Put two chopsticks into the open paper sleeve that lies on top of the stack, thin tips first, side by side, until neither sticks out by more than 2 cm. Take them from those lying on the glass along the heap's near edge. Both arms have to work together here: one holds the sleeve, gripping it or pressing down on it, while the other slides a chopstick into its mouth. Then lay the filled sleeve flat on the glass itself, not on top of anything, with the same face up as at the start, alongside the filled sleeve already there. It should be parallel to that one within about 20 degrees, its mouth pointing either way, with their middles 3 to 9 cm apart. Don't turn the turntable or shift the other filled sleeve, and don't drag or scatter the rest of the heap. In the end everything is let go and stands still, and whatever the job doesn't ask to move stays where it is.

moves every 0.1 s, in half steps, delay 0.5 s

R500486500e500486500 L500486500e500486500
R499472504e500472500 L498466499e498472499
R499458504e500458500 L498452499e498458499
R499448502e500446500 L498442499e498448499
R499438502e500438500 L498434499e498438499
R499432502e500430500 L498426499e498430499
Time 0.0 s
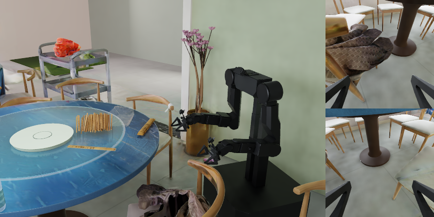C520 R513732769410534474473502596099e626732813 L548736659411537473470499596099e667732684

R499424502e500422500 L496418499e498422499
R498414499e501416498 L496408499e500414500
R498410499e501408498 L496406499e500406500
R496408499e503400499 L494404500498500506500e499400502
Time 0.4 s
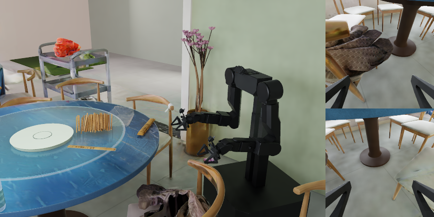C520 R513730769410535474473502596099e626730813 L548734659411538473470499596099e667730684

R494410498e503392499 L491402501498502506500e499392504
R495412496e505384497 L489400501498502506500e501384504
R497412497e509376497 L490398499498500508500e503376505
R497410497e513368498 L491400501498502508500e504368508
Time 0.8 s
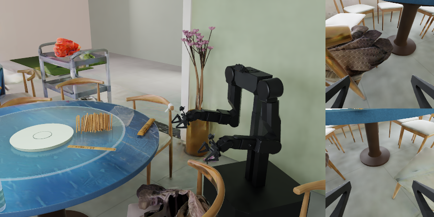C520 R514725769410536474473503596099e626727813 L549729659412539473470499595099e666727684

R496424499e516374497 L492418504498502506500e507374511
R496438499e518380495 L492430500498502506500e508380513
R498436499e520372496 L492428500e508372513
R499444502e520378496 L494434498e508378513
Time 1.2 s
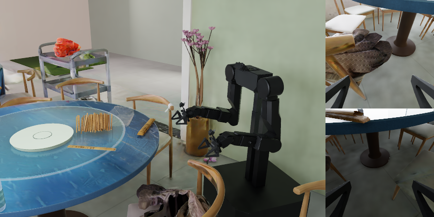C520 R514718769410536474473503596099e624724813 L549722659412539472470499595099e666724683

R498436499e520370496 L494426498e508370513
R498442499e520376496 L494434498e508376513
R498434499e520368496 L492424498e508368513
R498440499e520374496 L494430498e508374513
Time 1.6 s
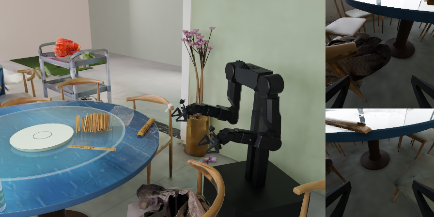C520 R514713769410535474473502596099e624721813 L549717660412538473470499596099e666721683

R498446499e520380496 L492434498e508380513
R498438499e520372496 L494428498e508372513
R500446500e520378496 L494436498e508378513
R498438499e520370496 L494426498e508370513
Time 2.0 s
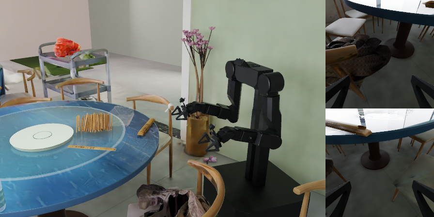C520 R514710769410535474473502596099e624718813 L549715660412539473470499596099e666718683

R498444499e520376496 L494434498e508376513
R498434499e520368496 L494424498e508368513
R498440499e520374496 L494430498e508374513
R498446499e520380496 L492434498e508380513
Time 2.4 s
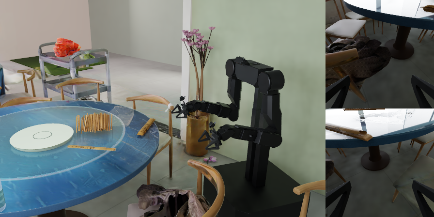C520 R514707769410535474473502596099e624715813 L549711660412539473470499596099e666715683

R498438499e520372496 L494428498e508372513
R500446500e520378496 L495436496e508378513
R498438499e520370496 L494428498e508370513
R498444499e520376496 L494434498e508376513
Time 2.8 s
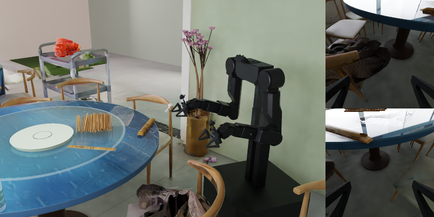C520 R514704769410535474473502596099e624712813 L549708660412539473470499596099e666712683

R498434499e520368496 L494424498e508368513
R498440499e520374496 L495432496e508374513
R498446499e520380496 L492436498e508380513
R498438499e520372496 L494428498e508372513
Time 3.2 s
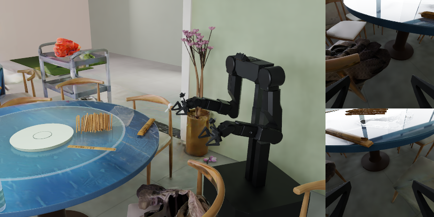C520 R514701769410535474473502596099e624709813 L549705660412539473470499596099e666709683

R500446500e520378496 L494436498e508378513
R498438499e520370496 L494428498e508370513
R498444499e520376496 L494434498e508376513
R498434499e520368496 L494424498e508368513
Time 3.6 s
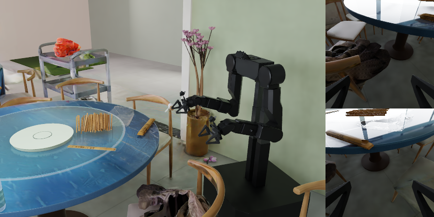C520 R514697769410534474473502596099e624706813 L549702660412538473470499596099e666706683

R498440499e520374496 L495432496e508374513
R498446499e520380496 L492436498e508380513
R498438499e520372496 L492428498e508372513
R498446499e520378496 L494436498e508378513
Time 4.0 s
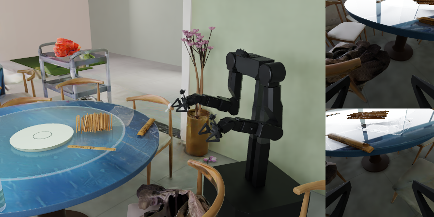C520 R514695769410535474473502596099e624703813 L549699660412539473470499596099e666703683

R498438499e520370496 L494426498e508370513
R498444499e520376496 L495434496e508376513
R498436499e520368496 L492424498e508368513
R498442499e520374496 L495432496e508374513
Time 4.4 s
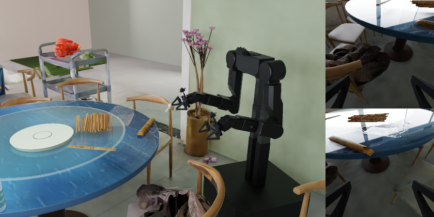C520 R514691769410534474473502596099e624700813 L549696660412538473470499596099e666700683

R498446499e520380496 L492436498e508380513
R498438499e520372496 L494430498e508372513
R498446499e520378496 L494436498e508378513
R498438499e520370496 L494428498e508370513
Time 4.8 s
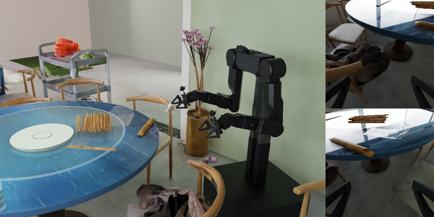C520 R514689769410535474473502596099e624697813 L549693660412539473470499596099e665697683

R498444499e520376496 L494436498e508376513
R498436499e520368496 L494426498e508368513
R498442499e520374496 L495432496e510374514
R498446499e520380496 L494438498e510380514
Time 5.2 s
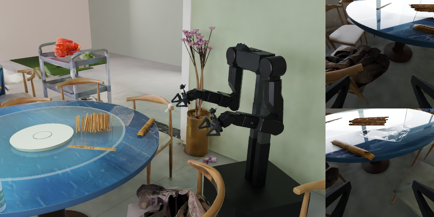C520 R514685769410535474473502596099e624694813 L549690660412538473470499596099e665694683

R498438499e520372496 L494430498e508372513
R498446499e520378496 L494438498e508378513
R498438499e520370496 L494428498e508370513
R498444499e520376496 L494436498e508376513
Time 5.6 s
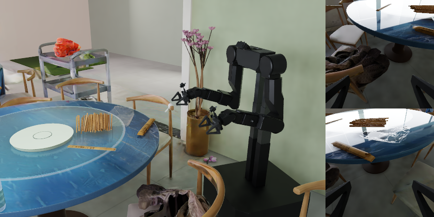C520 R514683769410535474473502596099e624691813 L549687660412539473470499596099e665691683

R498436499e520368496 L494426498e508368513
R498442499e520374496 L495432496e510374514
R498446499e520380496 L494438498e508380513
R498452499e520386496 L494444498e508386513
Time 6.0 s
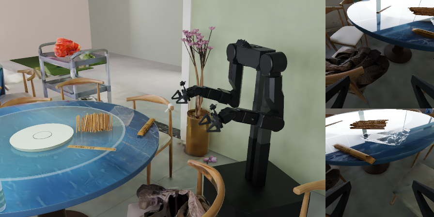C520 R514679769410535474473502596099e624688813 L549684660412539473470499596099e665688683

R498460499e520392496 L494452498e508392513
R499468502e520398496 L496458499e508398513
R499470502e518404495 L498464499e508404513
R501468503e518410495 L498464499e508410513
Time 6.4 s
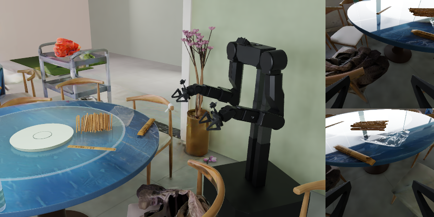C520 R514676769410534474473502596099e624685813 L549681660412538473470499596099e665685683

R501468503e518416497 L498466499e507416511
R504472501e518422497 L501468498e507422511
R504472501e516428497 L502468501e507428511
R502470501e514434496 L502468501e507434511
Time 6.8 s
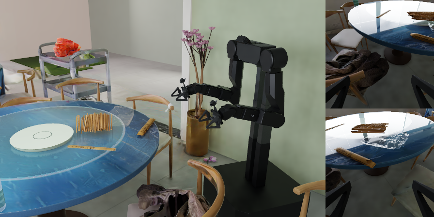C520 R513675769410534474473502596099e624682813 L548679660411537473471499596099e665682683

R499466502e509440497 L503470503e508440509
R499466504e507446498 L504470501e506446506
R501466504e507452498 L502468501e505450504
R500466500e504458499 L500466500e501458503
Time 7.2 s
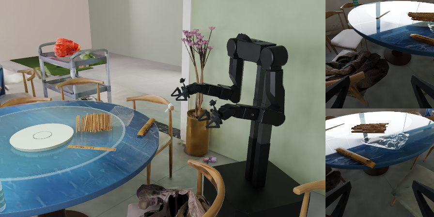C520 R513675769410534474473502596099e624679813 L548678659411536473471499596099e666679683

R500466500e503462499 L500466500e499464502
R500472500e500468500 L500472500e499468502
R497478501e500474500 L500478500e499476502
R500484500 L500484500
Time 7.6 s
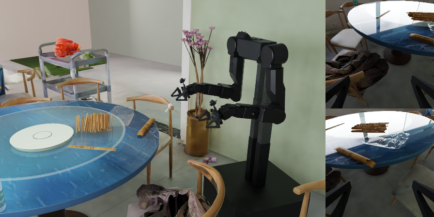C520 R513675769410535474473503596099e625676813 L548678660411537473471499596099e666676684

R499490502 L500490500
R497494501 L498494499
R497496501 L498496499
R498496499 L498496499
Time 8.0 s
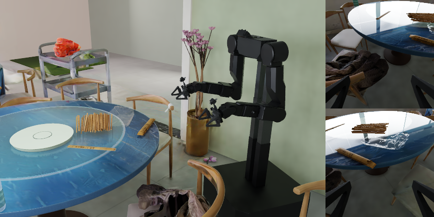C520 R513672769410535474473503596099e626673813 L548675660411537473471498596099e666673684

R497496501 L498496499
R497496501 L498496499
R497496501
hold
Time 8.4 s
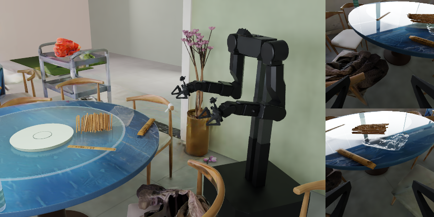C520 R513671769410535474473503596099e626672813 L548674659411537473471499596099e666672684

B505500501
B510500501
B515500500
B519500500
B520500500
B521500500
B521499500
B521499500
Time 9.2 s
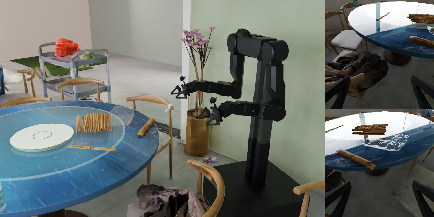C520 R512671769410534474473503596099e624672812 L547674659411537473471499596099e665672684

B520499500
B520499500
B520499500
B520499500
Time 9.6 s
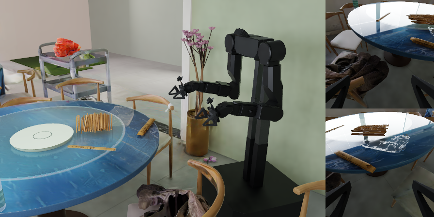C520 R507671767410534474473503596099e620672811 L542674658411537473471499596099e660672682

B521499500
B521499500
B521499500
B521499500
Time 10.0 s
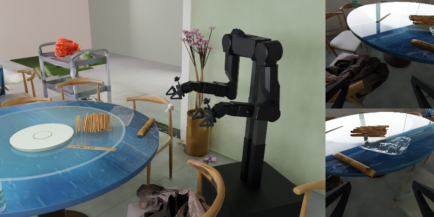C520 R502671766410534474473503596099e615672809 L537674656411537473471499596099e656672681

B520498500
B520498500
B520498500
B520498500
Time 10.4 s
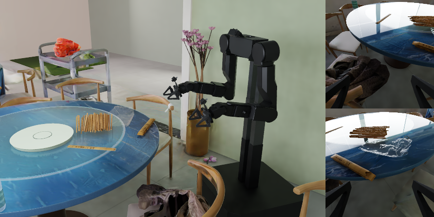C520 R498671764410534474473503596099e610672808 L532674655411537473471499596099e651672679

B521498500
B521499500
B521499500
B521499500
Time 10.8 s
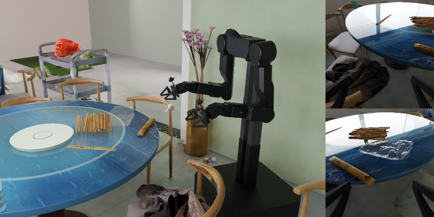C520 R493671763410534474473503596099e605672807 L528674653411537473471499596099e646672678

B520498500
B520498500
B520498500
B520498500
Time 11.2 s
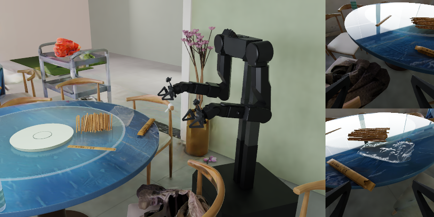C520 R488671761410534474473503596099e600672805 L523674652411537473471499596099e641672677

B521499500
B521499500
B521499500
B521498500
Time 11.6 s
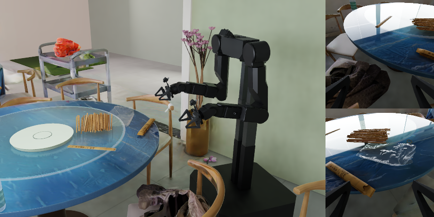C520 R483671760410534474473503596099e596672804 L518674650411537473471499596099e636672675

B520498500
B520498500
B520498500
B520499500
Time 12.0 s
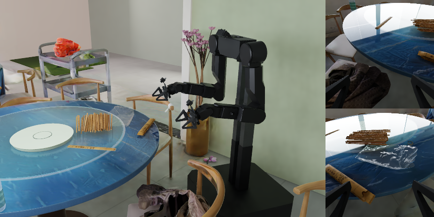C520 R478671759410534474473503596099e591672802 L513674649411537473471499596099e631672674

B521499500
B521499500
B521498500
B521498500
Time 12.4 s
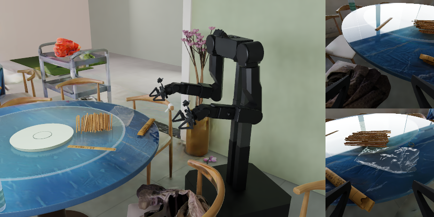C520 R473671757410534474473503596099e586672801 L508674648411537473471499596099e626672672

B520498500
B520498500
B520498500
B520499500
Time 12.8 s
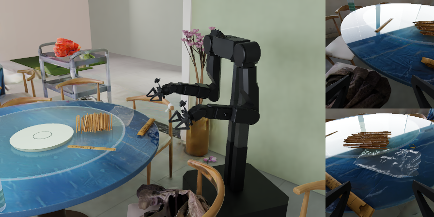C520 R468671756410534474473503596099e581672800 L503674646411537473471499596099e622672671

B521499500
B521499500
B521498500
B521498500
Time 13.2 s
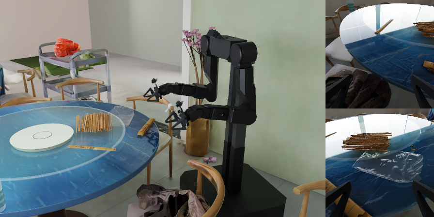C520 R463671755410534474473502596099e576672798 L498674645411537473471499596099e617672670

B520498500
B520498500
B520499500
B520499500
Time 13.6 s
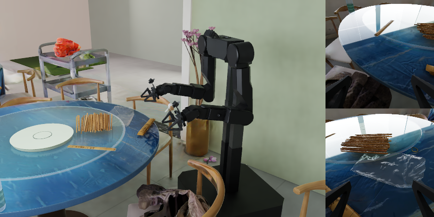C520 R459671753410534474473502596099e571672797 L494674643411537473471499596099e612672668

B521499500
B521498500
B521498500
B521498500
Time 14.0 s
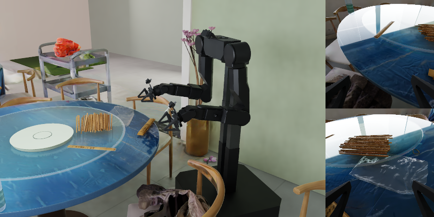C520 R454671752410534474473502596099e566672795 L489674642411537473471499596099e607672667

B520498500
B520499500
B520499500
B520499500
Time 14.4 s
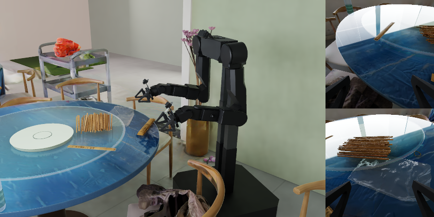C520 R449671750410534474473502596099e561672794 L484674641411537473471499596099e602672665

B521498500
B521498500
B521498500
B521498500
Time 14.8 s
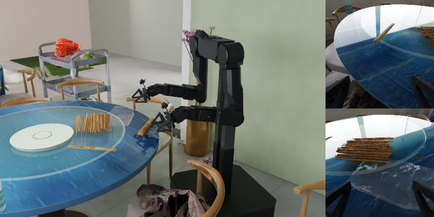C520 R444671749410534474473502596099e557672793 L479674639411537473471499596099e597672664

B520498500
B520499500
B520499500
B520499500
